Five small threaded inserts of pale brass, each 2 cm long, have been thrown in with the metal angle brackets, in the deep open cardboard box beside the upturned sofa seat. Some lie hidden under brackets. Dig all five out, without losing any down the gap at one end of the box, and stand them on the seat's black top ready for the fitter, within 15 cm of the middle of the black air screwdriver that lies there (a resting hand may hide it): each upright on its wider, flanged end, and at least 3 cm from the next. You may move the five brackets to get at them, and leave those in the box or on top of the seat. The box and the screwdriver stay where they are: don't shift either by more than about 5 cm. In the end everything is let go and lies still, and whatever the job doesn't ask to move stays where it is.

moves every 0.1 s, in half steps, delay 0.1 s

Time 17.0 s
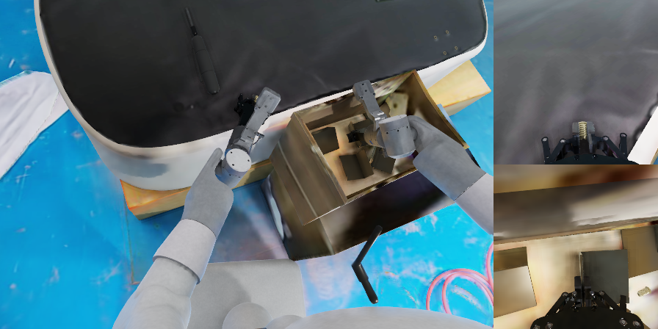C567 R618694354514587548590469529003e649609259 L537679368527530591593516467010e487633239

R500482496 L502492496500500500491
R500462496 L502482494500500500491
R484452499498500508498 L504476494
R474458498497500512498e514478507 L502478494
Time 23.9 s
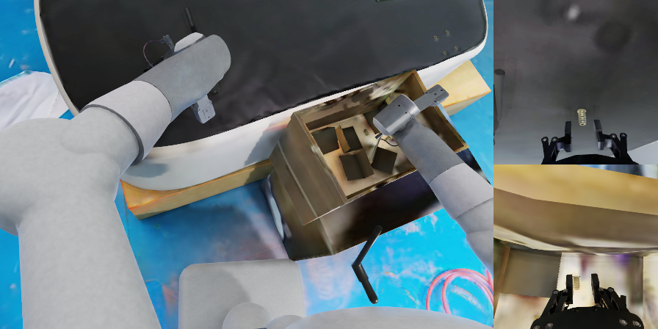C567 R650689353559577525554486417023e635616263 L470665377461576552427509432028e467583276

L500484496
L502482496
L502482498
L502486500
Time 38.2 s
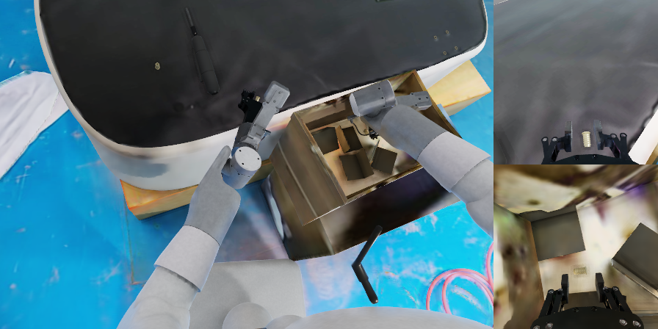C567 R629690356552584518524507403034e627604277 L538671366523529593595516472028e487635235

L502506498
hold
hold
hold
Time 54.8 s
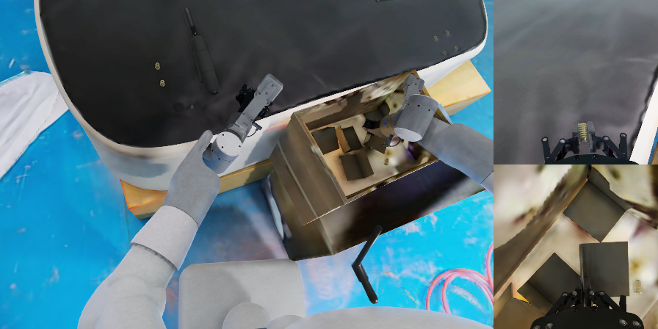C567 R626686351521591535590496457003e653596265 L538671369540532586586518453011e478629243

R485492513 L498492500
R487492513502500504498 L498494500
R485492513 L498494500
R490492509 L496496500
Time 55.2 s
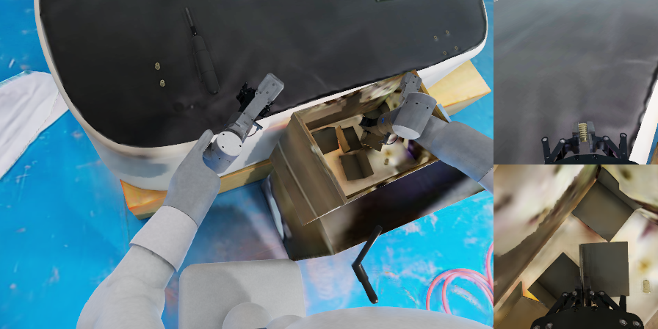C567 R623686353518592536590498457003e652596266 L538670368540532586586518453011e477629243

R494494506 L496496502
R498494504
R498494504
R498494504
R498494504
R498496502
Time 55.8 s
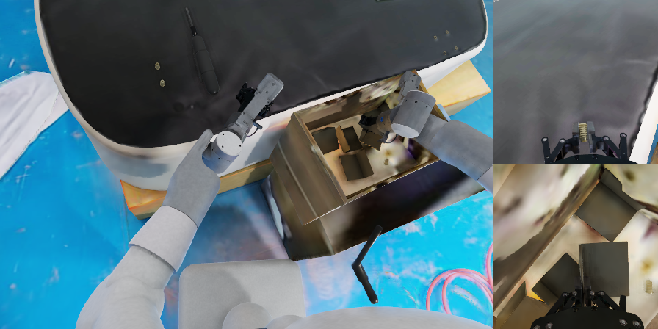C567 R622685353518592536590499457003e651596266 L538670368540532586586518453011e477629243

hold
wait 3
R500510500 L488494501499510512491
R500520500 L476490503495520524491
R502530498500500502498 L468482508496522530491
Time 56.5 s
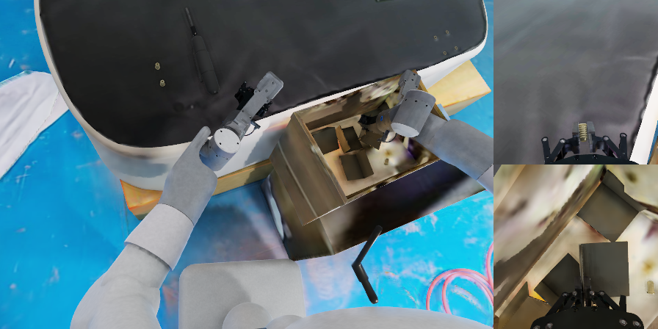C567 R622685354518591537591499457003e651596267 L536669368542536583583522449011e474628244

R504532496 L470482508496522530491
R506532496 L470484506496522530491
R502532496 L468484508498522530491
R502526496 L468484508498522530491
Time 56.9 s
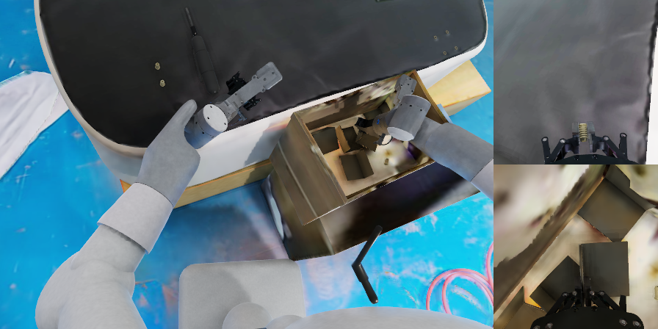C567 R622690354517591537591501458003e650598267 L530666370545548575567536436011e466620250

R502518496 L466486508498522530491
R502510496500500498518 L464486508498522530491
R502506496500500498518 L462488508498520530491
R502504496500500500514 L462488508498520532491
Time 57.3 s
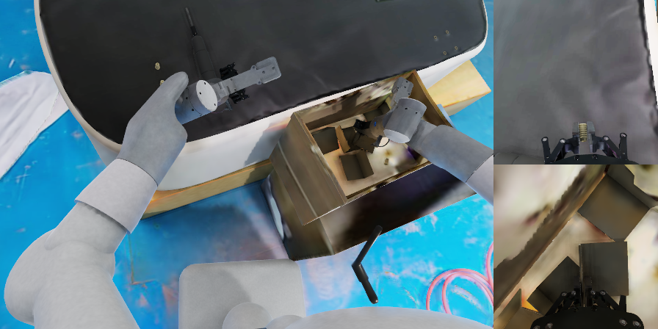C567 R622693354517591537590500457011e649599267 L523663371545560566547547425011e461612256

R502502496 L462490508500522532491
R504490496 L463488510500522530491
R502474498 L459490510500522530491
R502468500500498500500 L461488510500522530491
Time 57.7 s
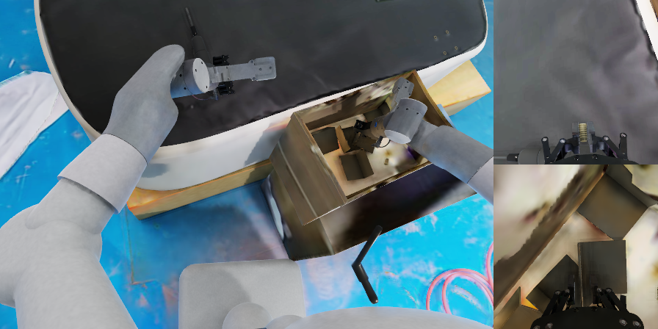C567 R622691354517591537591500457019e650599267 L516661372541569559523555419011e458604261

R502468502498496500500 L459490510500520530491
R504476498496488498505 L459492510502522532491
R504480500494482498505 L459492510502522532491
R508486496492478496506 L461494510500522530491
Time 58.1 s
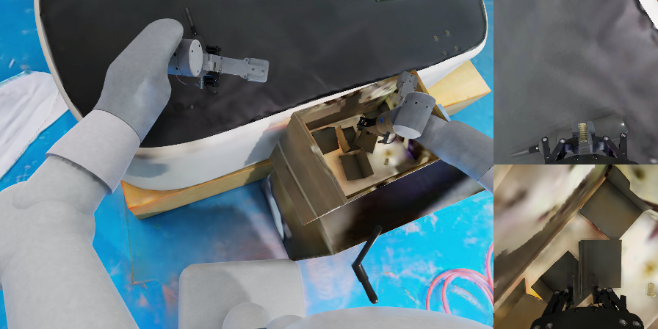C567 R622686353515592535593499464022e652596266 L508659374534577554498558418011e458596266

R510488495492476496500 L463494512500522530491
R512490495492476496505 L463494512502522530491
R514492495492476496500 L463496512502522530491
R516494493492478496500e508496494 L463498512502522530491
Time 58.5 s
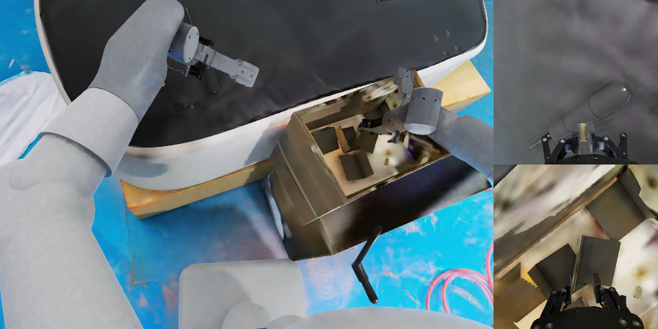C567 R623684352511594531598495481027e654593266 L500658376525583550472555421011e459590270

R518494493492478496500e508496494 L465498512502522530491
R513500489492478498500 L465500510502522530491
R517500489492478496500 L465500512502520530491
R518498491492476496500 L465502512502520532491
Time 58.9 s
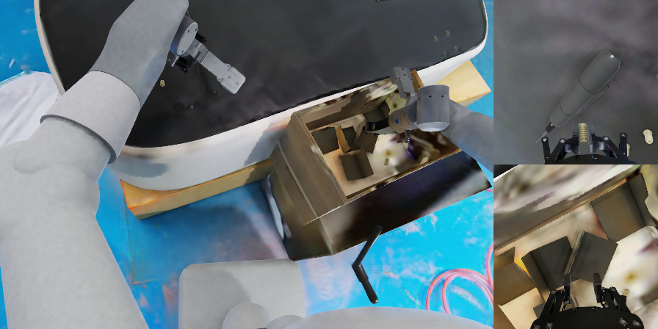C567 R625684350507596527600493499028e655591266 L493657379515586548449548429011e461586273

R518500491492476496500 L467502512504522530491
R519500489492478496505 L469504514504522530491
R519500489492478496505 L467504514504522530491
R521500489492478496500 L471504514506522530491
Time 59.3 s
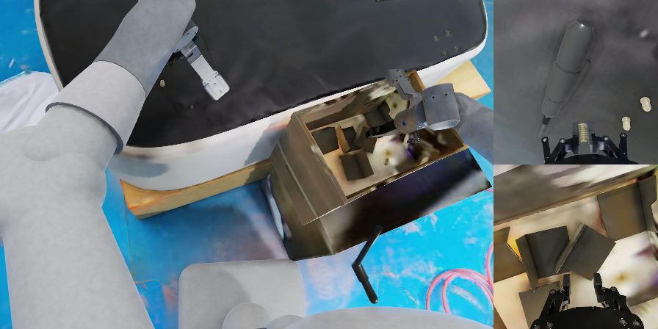C567 R627684347505597522598491517031e656589266 L485657382503587549429537440011e464583275

R521502489490478497500 L467506512506522530491
R521502489490476495500e499470514 L471508512506524530491
R520502491492476494500e499468514 L471506514506522530491
R518498495494476496500 L473508512506522530491
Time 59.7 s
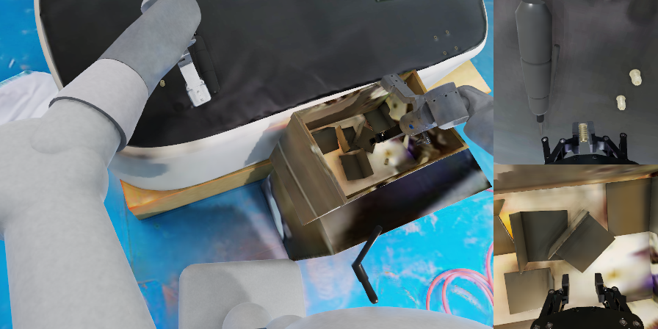C567 R631685344504599515593491535033e656585268 L479658385494584554414523454011e465581276

R518500493494478496500 L475508511508522528491
R520502491492478496500 L475510511508522528491
R518502491492476496500 L471510512508522528491
R518502493492476494500 L475518511507520524491
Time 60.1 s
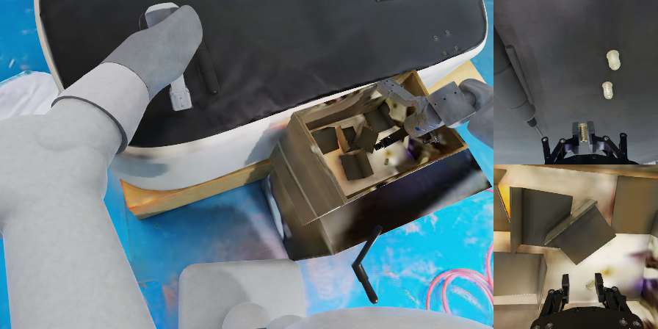C567 R634686341504599510585492552033e655581270 L474659388486579560405507470011e465581276

R518504493492476494500e487472519 L479524511505516520491
R518504493494476496500e487472517 L486538509503508512491
R522500495494476494500 L494544508
R520502493492476494500 L496536502
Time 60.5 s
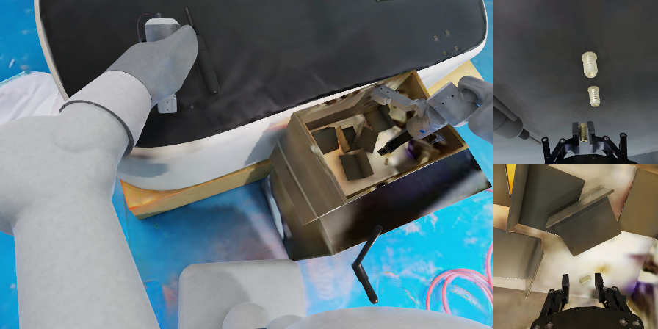C567 R637687339505600504574493566033e653576273 L470664390484575565402498479011e468583277

R518504491492476494500 L496522500
R518504491492476494500 L498508500498500502519
R518504491492476494500 L500504500498500502519
R518504491492476494500 L500500498500500502515
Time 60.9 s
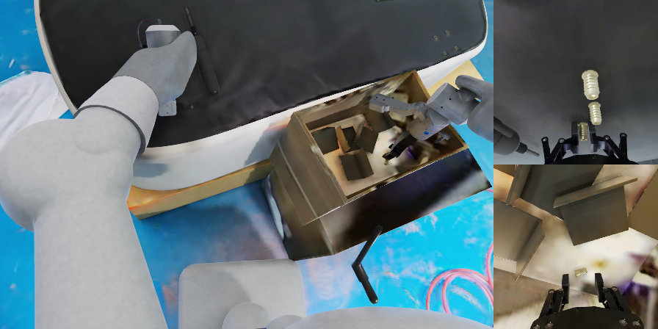C567 R641689336508600499561496579033e651574275 L470668391484575564402497479019e471585277

R518506491492478494500
R516506491492478494500 L498484494
R514504493494480494500 L500472494
R510504495496486496500 L500470496
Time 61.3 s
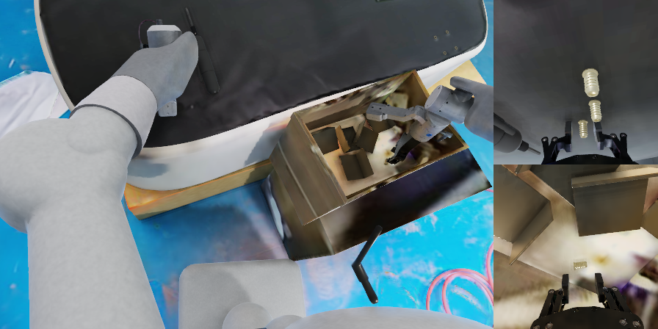C567 R644690334512599495547499588033e649573277 L470666390483575564402496479028e469584277

R506502498498494498500 L502478496
Re504510496 L500482494
Re506512494 L500484496
R502504496 L500486496
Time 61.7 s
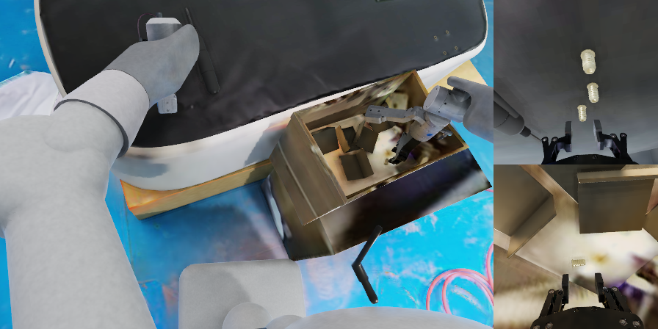C567 R644690335514599495543499590033e648574277 L471661389483575565402497479028e465581276

R504504494 L500486496
R504502496 L500486496
L498490498
L498496498e494506496
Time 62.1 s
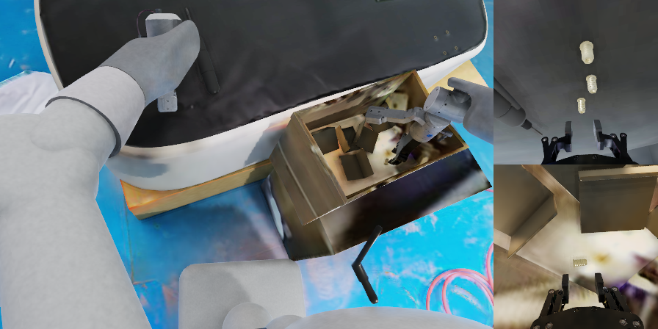C567 R645690334514599494543499590033e649574277 L471658389483575565402497479028e463580275

Le496508496
L500506496
L500504498
L498504498
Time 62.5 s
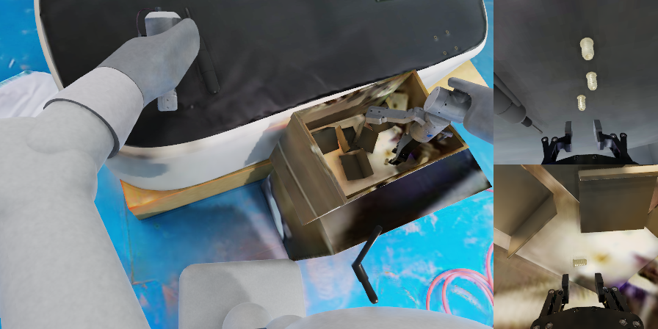C567 R645690334514599494543499590033e649574277 L471658389484574565402497479028e463580275

hold
hold
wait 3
R500516500
R502534500
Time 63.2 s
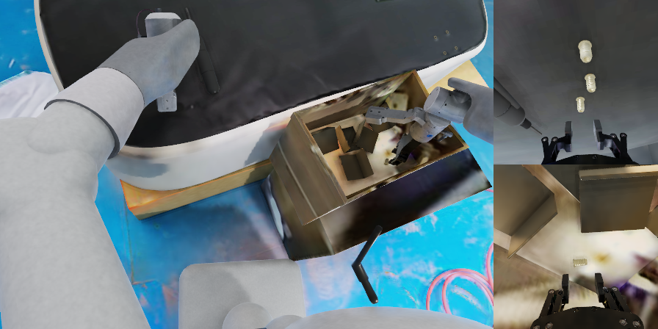C567 R645691334514599494543499590033e649575277 L471658388483575564402496479028e463581275

R500540500498498500500
R500536498
R498528498
R500522500
